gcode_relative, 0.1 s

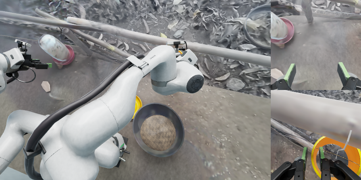R 582 -406 330, 57 42 -70, 44 -88 -17, 30. L 346 261 382, 45 -2 -89, -2 -100 0, 91. Camera 212 -471 1031, 20 23 -95, 32 -93 -16

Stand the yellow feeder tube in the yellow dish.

T1 G91 G1 X0.0 Y0.0 Z0.0 A0.0 B0.0 C0.0 S30.2
